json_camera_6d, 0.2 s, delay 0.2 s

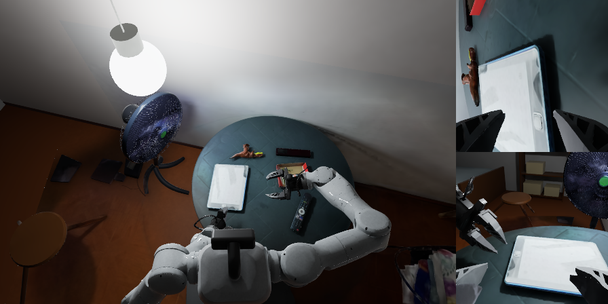R 192 163 1267, -92 18 36, 2 -87 49, 78. L -11 304 1354, 36 -35 87, -14 90 42, 44. Camera 1391, -3 -49 -87
{"right": {"position": [0.192, 0.163, 1.267], "rotation": [-0.400, -0.454, -0.796, 0.022, -0.873, 0.487], "gripper": 0.078}, "left": {"position": [-0.011, 0.304, 1.354], "rotation": [0.923, 0.274, -0.272, -0.142, 0.896, 0.421], "gripper": 0.044}}

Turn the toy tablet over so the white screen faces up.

{"right": {"position": [0.193, 0.163, 1.267], "rotation": [-0.400, -0.454, -0.796, 0.022, -0.873, 0.487], "gripper": 0.079}, "left": {"position": [-0.041, 0.286, 1.307], "rotation": [0.831, 0.438, -0.343, -0.250, 0.845, 0.473], "gripper": 0.060}}
